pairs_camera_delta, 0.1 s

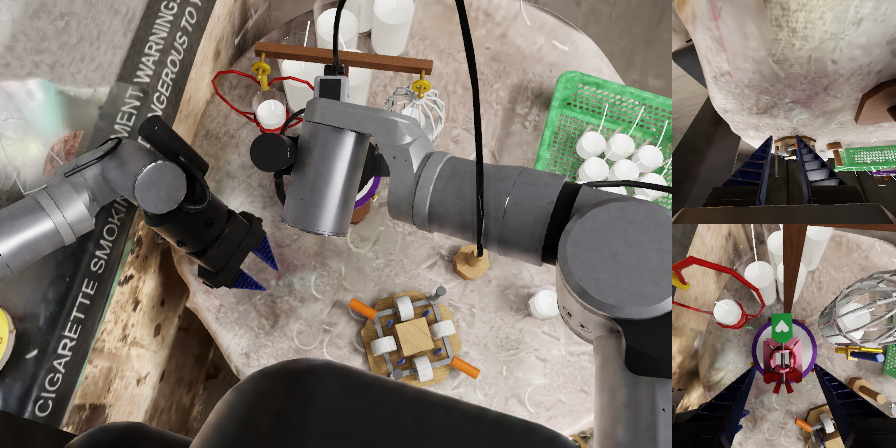R -1 -93 781, 1 -20 98, 100 2 -1, 84. L -112 84 857, 43 51 74, 50 -82 27, 36. Camera 914, 0 -32 -95

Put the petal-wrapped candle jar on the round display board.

R: position x=-4 y=+12 z=-53 rotation rx=+0.0 ry=-0.3 rz=-0.5 grip=+2 | L: position x=+0 y=+0 z=+0 rotation rx=+0.0 ry=-0.1 rz=+0.0 grip=+1
